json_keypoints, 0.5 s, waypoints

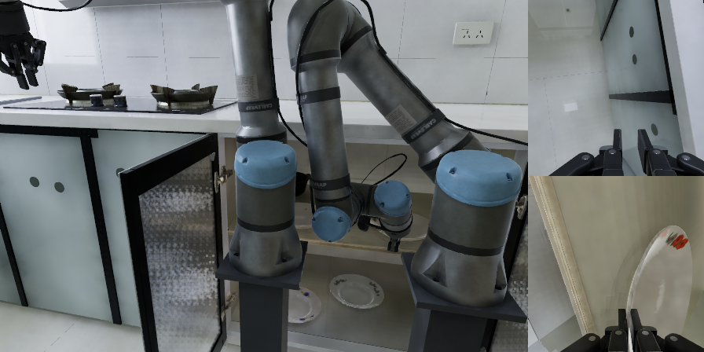R 352 -142 390, 72 -19 -67, 65 -17 75, 7. L 77 774 834, 30 18 -94, 95 -15 27, 20. Camera -577 49 863, 93 21 -31, 23 -97 0
{"right": {"points": [265.9, -118.5, 469.9, 343.5, -139.6, 379.9, 360.9, -144.1, 399.9]}, "left": {"points": [41.0, 753.3, 946.9, 95.5, 771.4, 839.6, 57.8, 777.3, 828.8]}}

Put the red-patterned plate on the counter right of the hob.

{"right": {"points": [264.1, -115.4, 490.7, 343.2, -135.5, 402.2, 356.5, -139.0, 417.1]}, "left": {"points": [41.1, 753.0, 946.9, 95.3, 771.1, 839.6, 58.2, 777.0, 829.0]}}
